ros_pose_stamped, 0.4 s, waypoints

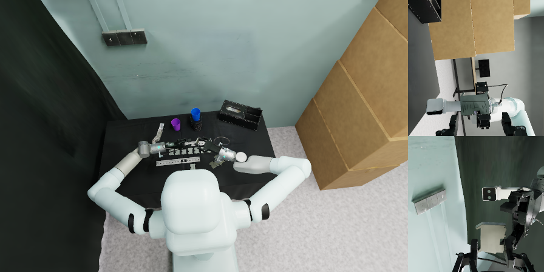R 441 -29 261, 50 86 8, -87 50 -1, 35. L 440 28 256, 9 -99 -6, -6 -6 100, 60. Camera -177 -25 1336, 52 -3 -85, -10 -100 -2
right_pose: {position: {x: 0.4406, y: -0.0294, z: 0.2608}, orientation: {x: -0.343, y: 0.585, z: 0.364, w: 0.639}}
right_gripper: {position: 0.0348}
left_pose: {position: {x: 0.4402, y: 0.0285, z: 0.2563}, orientation: {x: 0.727, y: 0.010, z: 0.055, w: 0.684}}
left_gripper: {position: 0.0596}

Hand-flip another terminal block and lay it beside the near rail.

right_pose: {position: {x: 0.4403, y: -0.0288, z: 0.2604}, orientation: {x: -0.346, y: 0.584, z: 0.364, w: 0.638}}
right_gripper: {position: 0.0228}
left_pose: {position: {x: 0.4480, y: -0.0129, z: 0.2477}, orientation: {x: 0.721, y: 0.029, z: 0.035, w: 0.692}}
left_gripper: {position: 0.0593}
